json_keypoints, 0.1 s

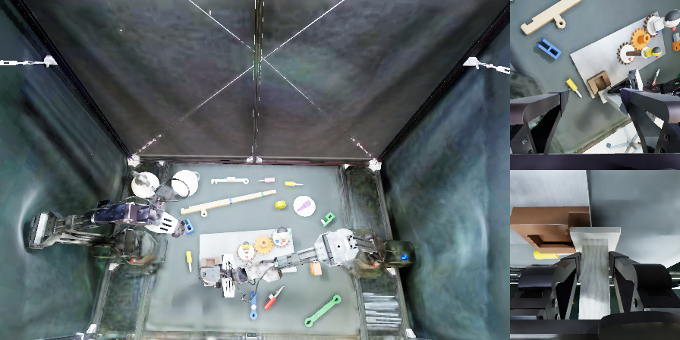R -112 157 61, -3 70 -71, -100 -6 -1, 28. L 22 265 280, 6 -39 -92, -33 -88 35, 60. Camera -232 12 1256, 45 -1 -90, 1 -100 2
{"right": {"points": [-108.1, 72.6, 146.4, -88.3, 158.0, 61.1, -135.8, 155.2, 60.5]}, "left": {"points": [14.6, 312.7, 389.9, 8.7, 230.4, 294.0, 35.1, 300.5, 265.7]}}

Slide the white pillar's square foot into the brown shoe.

{"right": {"points": [-108.5, 73.3, 147.9, -103.0, 159.3, 63.8, -123.0, 158.0, 63.6]}, "left": {"points": [14.9, 306.2, 382.0, 7.8, 227.0, 283.4, 34.3, 298.7, 257.1]}}
